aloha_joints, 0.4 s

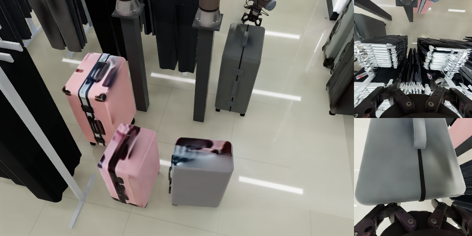R joints 48 -18 90 -145 -90 -37, 491 -509 596, -22 19 -96, 9 98 17, 88. L joints 73 -126 111 -102 -81 -16, 376 319 1382, 48 2 -87, -3 100 1, 88. Camera -1523 -431 1997, 59 15 -80, 23 -97 -1
[1.275, -2.200, 1.934, -1.780, -1.406, -0.277, 1.00, 0.846, -0.317, 1.579, -2.531, -1.578, -0.640, 1.00]

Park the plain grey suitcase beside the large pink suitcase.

[1.275, -2.200, 1.934, -1.780, -1.406, -0.277, 1.00, 0.653, -0.370, 1.983, -2.882, -1.640, -0.852, 1.00]
